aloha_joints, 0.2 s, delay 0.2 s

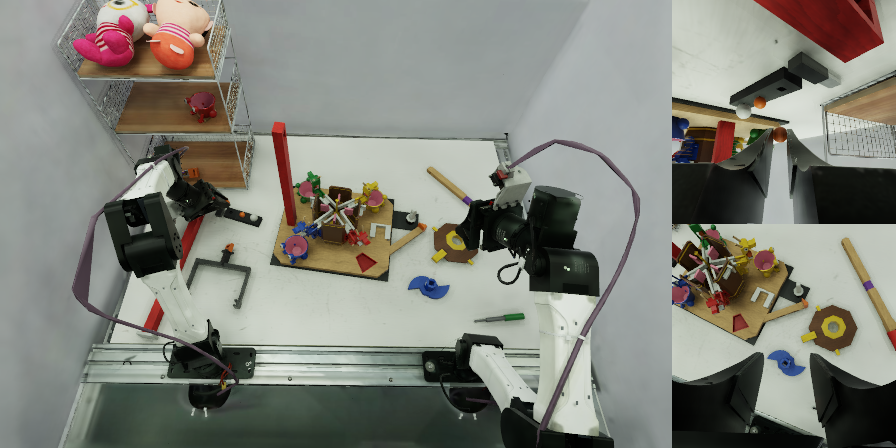R joints -5 52 72 -58 -22 -10, 230 -267 299, 77 30 -56, 32 -95 -7, 48. L joints 16 118 89 -57 21 -104, 420 337 70, 17 -33 -93, 87 50 -1, 15. Camera -160 31 953, 51 -2 -86, 1 -100 3
[0.285, 2.054, 1.557, -1.002, 0.365, -1.812, 0.17, -0.090, 0.906, 1.264, -1.018, -0.379, -0.175, 0.55]

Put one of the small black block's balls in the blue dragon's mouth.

[0.284, 2.040, 1.559, -1.004, 0.366, -1.804, 0.00, -0.090, 0.906, 1.264, -1.018, -0.379, -0.175, 0.56]
